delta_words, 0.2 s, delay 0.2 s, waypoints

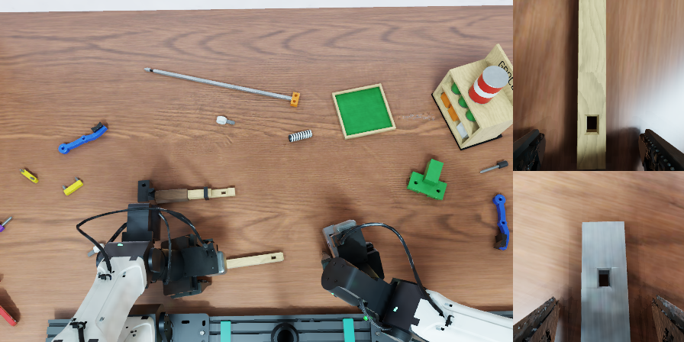R 136 886 135, -21 77 60, 94 0 34, 58. L -140 890 105, 49 87 6, 13 -1 -99, 57. Camera 905, -3 94 33, 100 4 0

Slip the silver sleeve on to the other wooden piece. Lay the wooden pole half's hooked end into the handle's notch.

R up 1 tipaway 0 close 58 L right 1 up 2 away 1 ccw 1 close 57
